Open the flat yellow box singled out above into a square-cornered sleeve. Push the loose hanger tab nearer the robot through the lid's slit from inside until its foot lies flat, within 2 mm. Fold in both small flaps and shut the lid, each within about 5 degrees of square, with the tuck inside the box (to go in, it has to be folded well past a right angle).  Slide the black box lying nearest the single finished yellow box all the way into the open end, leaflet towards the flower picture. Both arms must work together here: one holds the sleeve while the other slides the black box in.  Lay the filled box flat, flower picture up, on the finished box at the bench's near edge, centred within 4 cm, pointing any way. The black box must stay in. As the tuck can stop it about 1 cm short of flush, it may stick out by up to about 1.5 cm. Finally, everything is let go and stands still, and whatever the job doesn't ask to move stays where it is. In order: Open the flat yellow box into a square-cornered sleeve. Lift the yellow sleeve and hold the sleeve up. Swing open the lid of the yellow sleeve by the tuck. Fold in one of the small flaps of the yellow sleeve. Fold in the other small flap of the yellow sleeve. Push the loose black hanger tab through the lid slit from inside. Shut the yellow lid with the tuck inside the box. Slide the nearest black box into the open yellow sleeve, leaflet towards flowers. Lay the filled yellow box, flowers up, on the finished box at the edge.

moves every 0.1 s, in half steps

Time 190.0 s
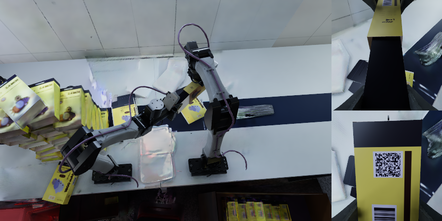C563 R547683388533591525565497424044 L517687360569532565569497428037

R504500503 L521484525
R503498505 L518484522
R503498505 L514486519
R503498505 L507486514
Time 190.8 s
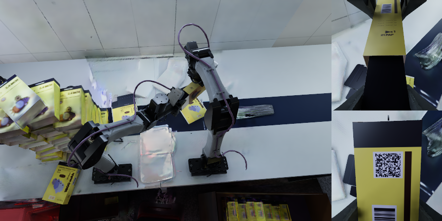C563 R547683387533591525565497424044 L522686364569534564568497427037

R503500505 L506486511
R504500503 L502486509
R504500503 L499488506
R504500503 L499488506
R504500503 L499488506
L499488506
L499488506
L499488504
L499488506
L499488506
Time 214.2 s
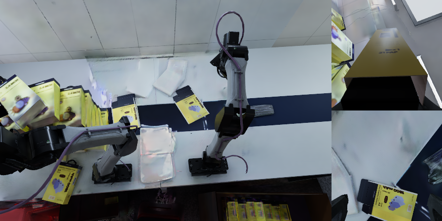C563 R573670393521588543564520426081 L377596299420495559524406524044

L470534439503486484490
L470546439506488483490
L473554433508488481490
L476560419508482481490
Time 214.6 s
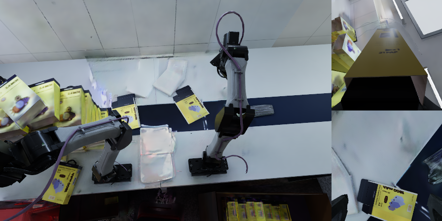C563 R573670393521588543564520426081 L374599289413498550518405527044

L477558436510486482490
L477568436512490480490
L480576430514490481490
L480584418515486479490
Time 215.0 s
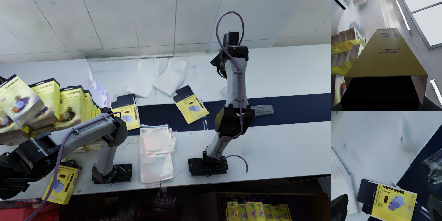C563 R573670393521588543564520426081 L372604279409502541511404528044

L483572435514490481490
L486576440516492483490
L492584443516494483490
L494594433518492483490
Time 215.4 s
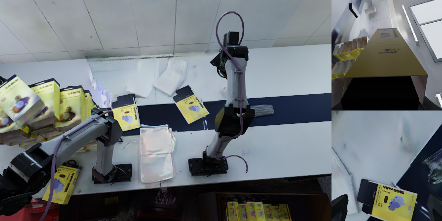C563 R573670393521588543564520426081 L370613267406506534502403524044

L496576452515496485490
L499582457517498487490
L502588460517498487490
L504600454519498488490
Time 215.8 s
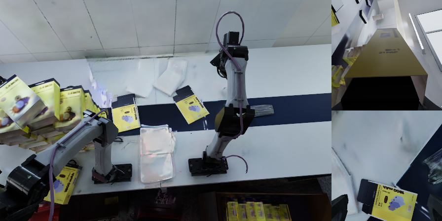C563 R573670393521588543564520426081 L370622258404510527496403522044

L503584466520500490490
L503586474520504490490
L506588481520504492490
L507600477520504492490
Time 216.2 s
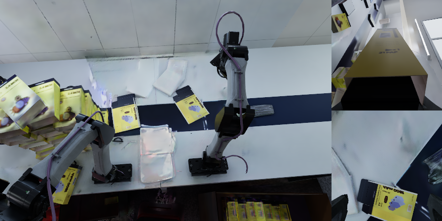C563 R573670393521588543564520426081 L371633251404514524491402519044

L505586485522506494490
L506584493521508496490
L508588500519510498490
L510600502521510496490
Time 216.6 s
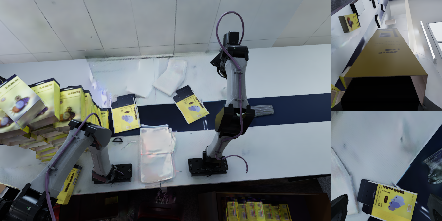C563 R573670393521588543564520426081 L371645247404517523487402517044

L507582506523508499490
L507580516522510501490
L508580522520512502490
L508592522522512503490
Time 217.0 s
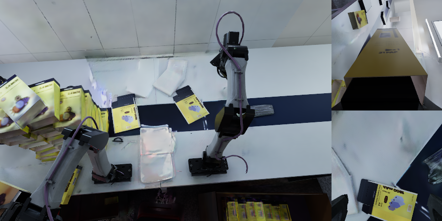C563 R573670393521588543564520426081 L372658245405520526484403516044

L508576520524510503490
L508574528524510503490
L508572532521510506490
L509586537525512505490
